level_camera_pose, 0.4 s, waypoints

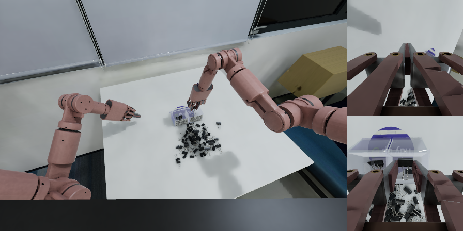R 104 574 557, -9 95 29, 96 0 28, 24. L -189 581 510, 46 74 48, 52 -67 53, 0. Base. Camera 658, 0 75 66, 100 1 0
R526643389491595529596500528024 L453645377546574548552433553000 B500500500

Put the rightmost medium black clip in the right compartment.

R526651391491596528595500530017 L453645377546575548552433554000
